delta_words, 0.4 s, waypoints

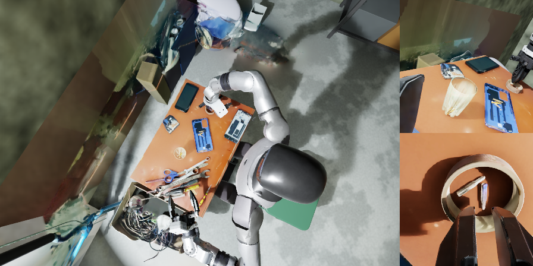R 50 904 321, 0 100 1, -77 1 -64, 11. L -68 742 -76, -25 1 97, 91 -34 24, 77. Camera 933, 0 98 21, 100 0 0

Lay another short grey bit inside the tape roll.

R up 16 near 2 tipaway 0 close 1 L right 0 tipaway 0 open 1
